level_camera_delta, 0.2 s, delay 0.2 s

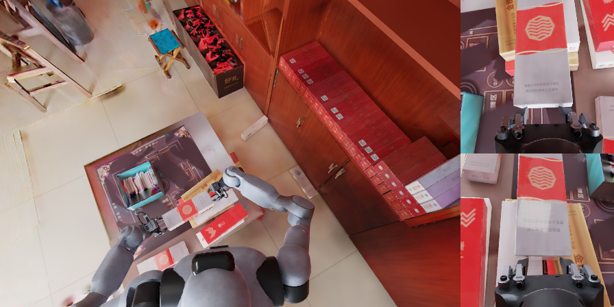R -140 1425 378, -45 89 -9, -50 -17 85, 53. L -393 1427 224, 24 91 33, 52 17 -84, 53. Camera 1581, -2 91 41, 100 2 0

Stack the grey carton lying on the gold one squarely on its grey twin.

R437502391488497519499 L458498410495502507499
